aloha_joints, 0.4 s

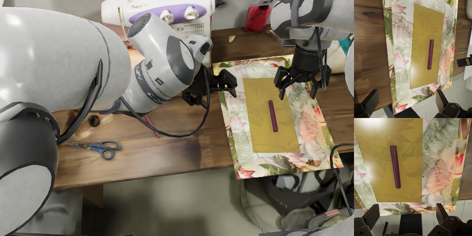R joints 25 14 -34 -127 7 116 -11, 433 -376 135, -38 4 -93, -8 -100 -1, 88. L joints -33 15 -7 -125 -56 146 8, 427 -141 171, -7 -57 -82, -1 -82 57, 88. Camera 2 5 873, 48 -2 -88, -9 -99 -3
[-0.577, 0.254, -0.115, -2.190, -0.975, 2.554, 0.138, 1.00, 0.436, 0.246, -0.601, -2.210, 0.122, 2.018, -0.187, 1.00]

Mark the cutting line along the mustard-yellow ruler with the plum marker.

[-0.577, 0.254, -0.115, -2.190, -0.975, 2.554, 0.138, 1.00, 0.437, 0.260, -0.605, -2.200, 0.125, 2.017, -0.192, 1.00]
